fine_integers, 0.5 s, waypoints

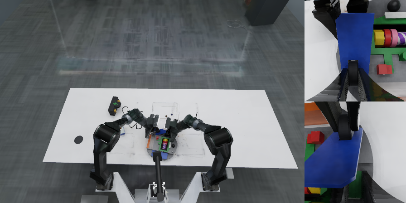R 278 -68 37, -1 54 -84, 96 -22 -15, 15. L 287 2 71, -13 -59 -80, -98 21 0, 12. Camera -110 8 1059, 53 2 -85, 1 -100 -2
27774,-6812,3700,-21051,-16004,-4617,1477,28669,217,7093,16271,-20067,5452,1201

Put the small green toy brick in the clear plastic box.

27698,-8391,6802,-21116,-16020,-4431,0,28519,94,7203,16226,-20042,5424,0
